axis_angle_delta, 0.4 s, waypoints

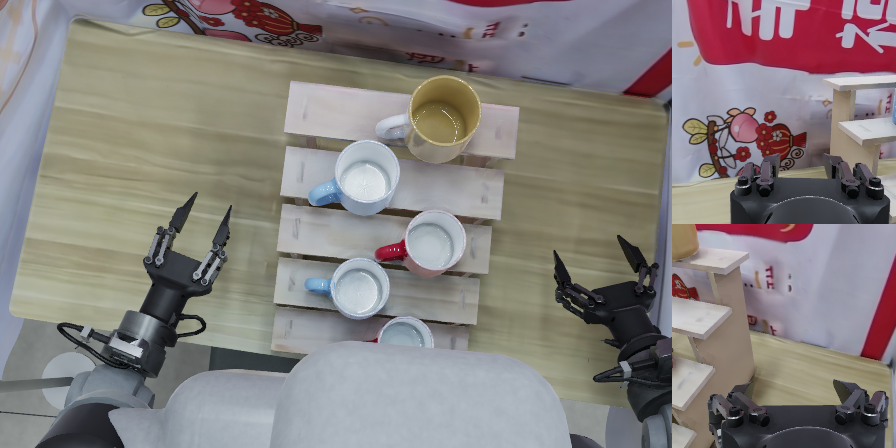R 286 -316 202, 78 25 -57, 31 -95 1, 89. L 293 193 227, 94 -28 -22, -28 -96 0, 50. Camera 108 10 1320, 16 1 -99, 8 -100 0

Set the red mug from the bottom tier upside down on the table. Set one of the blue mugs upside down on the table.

right position: -11.2 9.8 -6.2; rotation: 0.06 -0.49 0.87 16.7
left position: -0.7 -4.7 1.4; rotation: -0.13 -0.23 -0.96 24.6; gripper: 4.6
